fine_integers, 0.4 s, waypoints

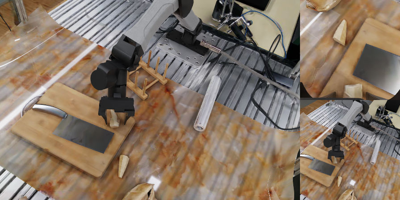R 539 -21 31, 49 32 -81, 56 -83 1, 57. Camera 935 235 800, -56 -21 -80, -50 85 13
53885,-2090,3105,-27113,-8368,-8766,5729

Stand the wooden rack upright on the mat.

53276,-2376,6706,-27109,-8400,-8701,5573
